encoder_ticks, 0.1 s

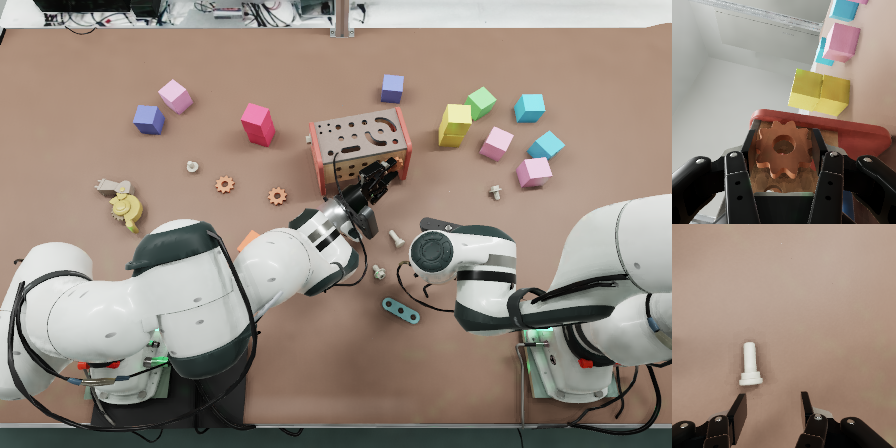R joints 19 -4 52 -157 -14 140 102, 143 -231 75, 13 -29 -95, -34 -91 24, 50. L joints -98 55 35 -114 153 112 -120, 411 -118 114, 64 -76 8, -12 -20 -97, 51. Camera -87 27 1040, 35 0 -94, 0 -100 0
2265,2001,2643,260,1885,3645,3213,50,930,2679,2441,753,3786,3323,678,51

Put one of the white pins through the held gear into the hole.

2274,1937,2705,216,1802,3704,3351,50,930,2679,2441,753,3786,3323,678,11
